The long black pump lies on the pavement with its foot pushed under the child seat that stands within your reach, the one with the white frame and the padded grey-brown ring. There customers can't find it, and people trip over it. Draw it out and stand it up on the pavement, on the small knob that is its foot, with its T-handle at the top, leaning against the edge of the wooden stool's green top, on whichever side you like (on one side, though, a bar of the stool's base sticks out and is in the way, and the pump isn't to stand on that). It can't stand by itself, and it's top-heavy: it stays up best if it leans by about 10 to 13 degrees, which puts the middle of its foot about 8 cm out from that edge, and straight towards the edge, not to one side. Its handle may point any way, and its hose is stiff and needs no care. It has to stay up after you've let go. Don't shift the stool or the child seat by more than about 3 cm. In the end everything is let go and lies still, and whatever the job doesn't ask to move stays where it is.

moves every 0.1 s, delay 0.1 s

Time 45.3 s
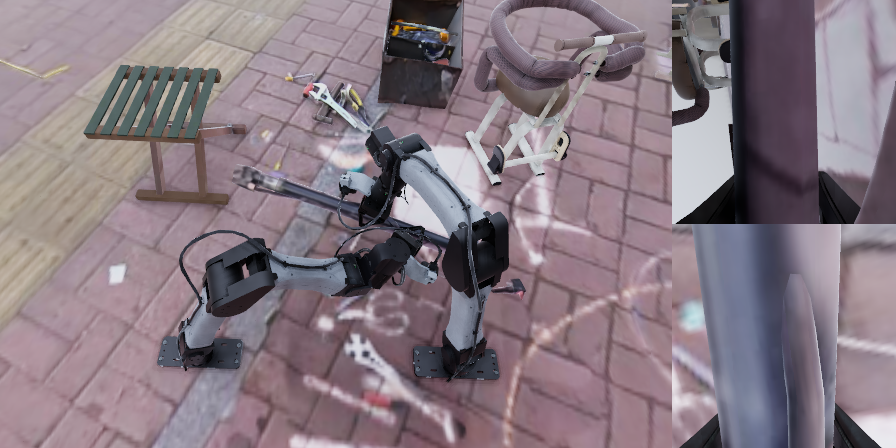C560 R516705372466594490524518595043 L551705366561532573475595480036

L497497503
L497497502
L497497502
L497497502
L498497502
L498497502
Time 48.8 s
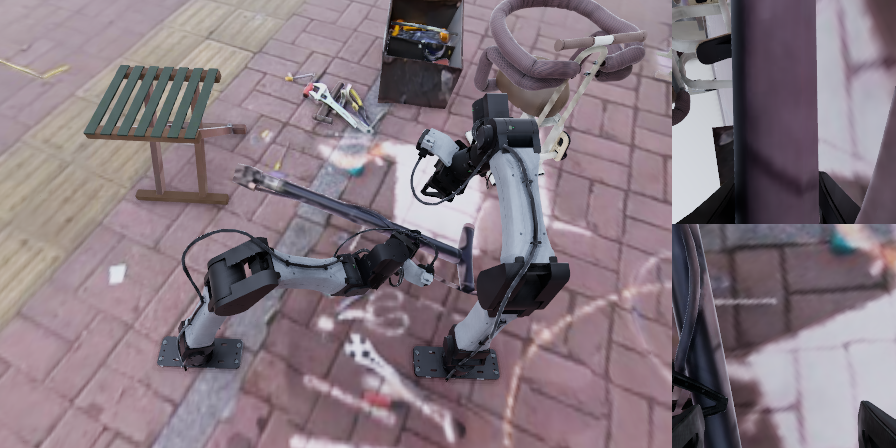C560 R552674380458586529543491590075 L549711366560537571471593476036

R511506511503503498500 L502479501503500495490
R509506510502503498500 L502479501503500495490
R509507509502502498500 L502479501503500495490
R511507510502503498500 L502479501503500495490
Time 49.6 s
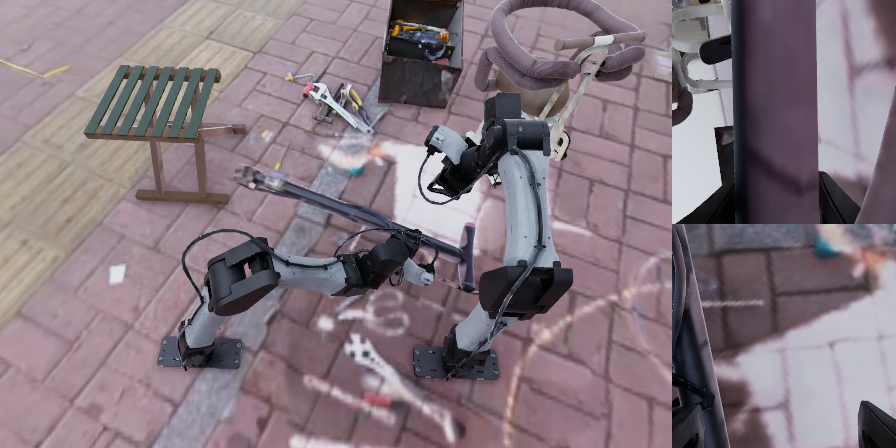C560 R555672382458584534545487588075 L550710366561536571472593477036

R504511508 L501482500503500496490
R504511508 L501483500502500496490
R505511508 L500484500502499497490
R504511508 L500484500502500497490
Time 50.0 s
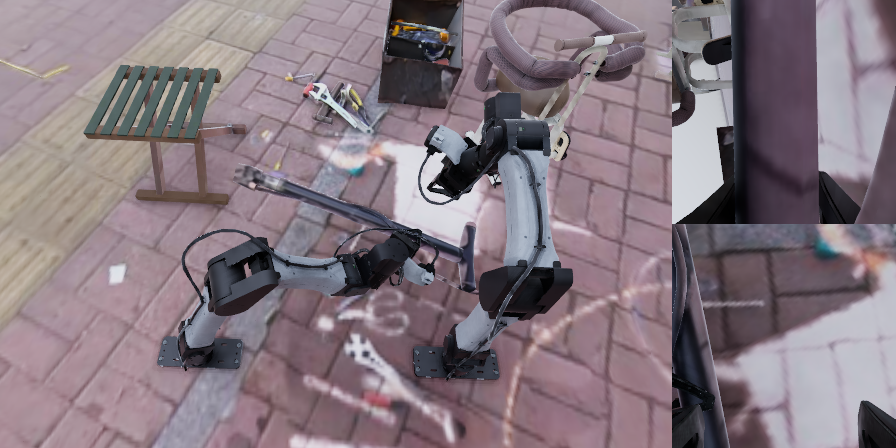C560 R555672382458584534545487588075 L550710366561535571473593477036

R504511507 L500484500502500497490
R504510507 L500484500502500497490
R504510507499502498500 L500484500502500497490
R504510506 L500484500502500497490
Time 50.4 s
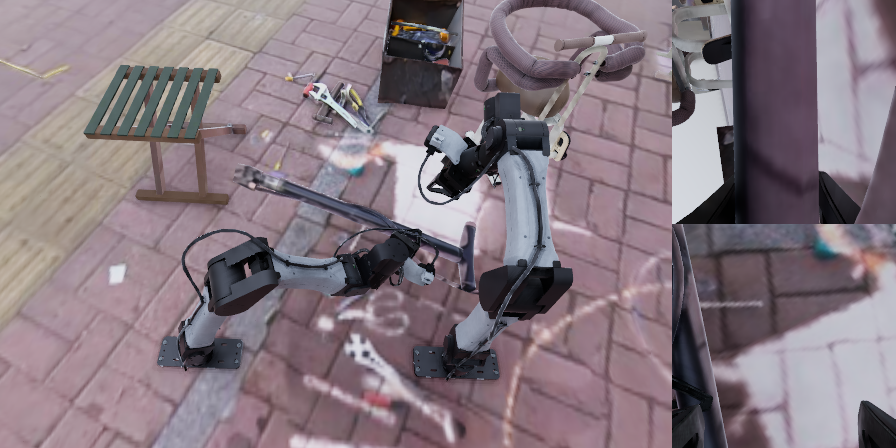C560 R555672382458584534545487588075 L550710366561535571473593477036

R504510506 L500485500502500497490
R504510506499502498500 L500487500502500497490
R504509506499502498500 L501491500
R504509506499502498500 L501497500
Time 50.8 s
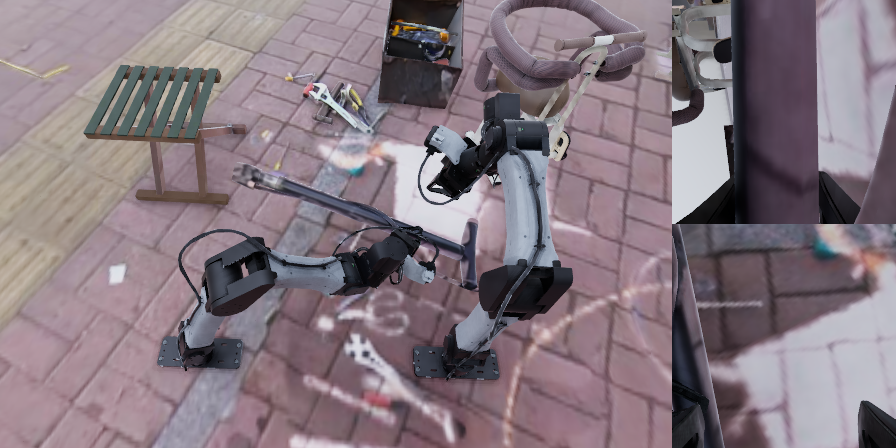C560 R555672382458584534545487588075 L550706366562532572475594479036

R504508505
R504507505
R504508504
R504507504
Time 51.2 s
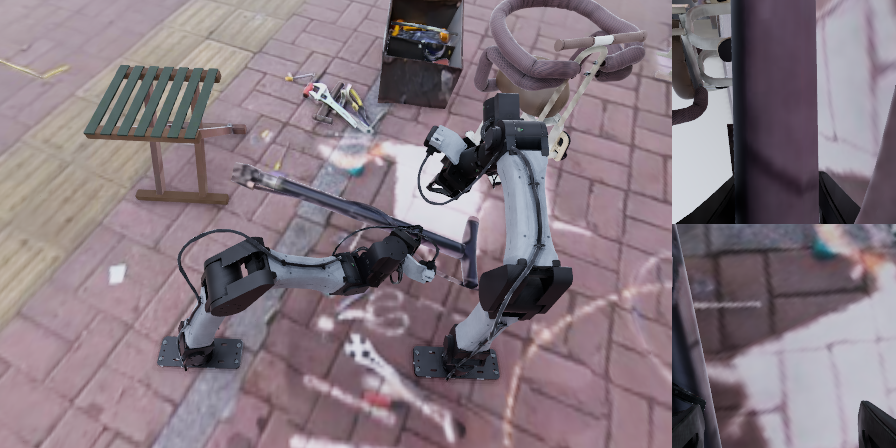C560 R555673383458584534545487588075 L550706367562532572475595479036

R504507503
R504506503
R504506503
R504505503
R504505503
R504505503
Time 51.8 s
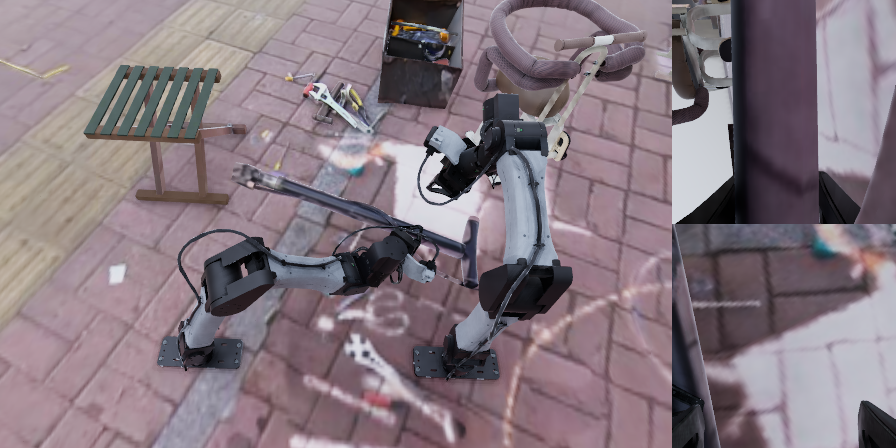C560 R555673383458584534545487588075 L550705367562531572476595480036

R503505503
R503505503 L500502499
R503505503 L500502499
R503505502
R503505502 L500502499
R503505502 L500502499
R503504502 L500502499
R503504502 L500502499
R503504502
R502504502 L500502499
R502503502 L500502499
R502503502
R502503502
R502503502
R502503502
R502503502
